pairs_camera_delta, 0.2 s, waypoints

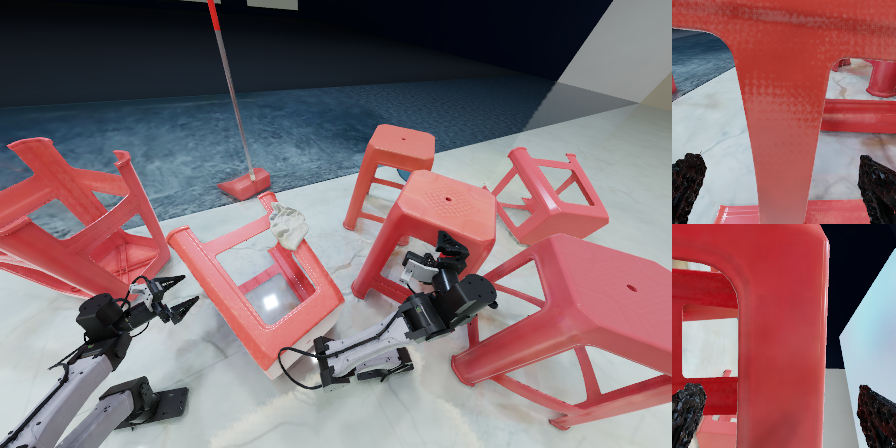R 265 59 580, 9 -71 70, 7 -69 -72, 94. L -464 202 681, 65 -41 64, 72 59 -37, 94. Camera 879, 8 -69 -72

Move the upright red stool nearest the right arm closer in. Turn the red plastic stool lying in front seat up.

R: position x=+8 y=-15 z=+14 rotation rx=+0.1 ry=+0.7 rz=+0.4 | L: position x=+14 y=-13 z=+11 rotation rx=-0.4 ry=-0.9 rz=-0.7
